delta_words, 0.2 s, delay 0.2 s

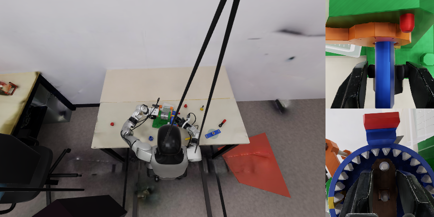R 75 1026 499, -75 5 66, -3 99 -10, 24. L -69 1020 507, 56 83 7, -18 21 -96, 39. Camera 1119, -1 87 49, 100 1 0

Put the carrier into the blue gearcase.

R right 0 close 24 L right 14 near 3 cw 1 close 39
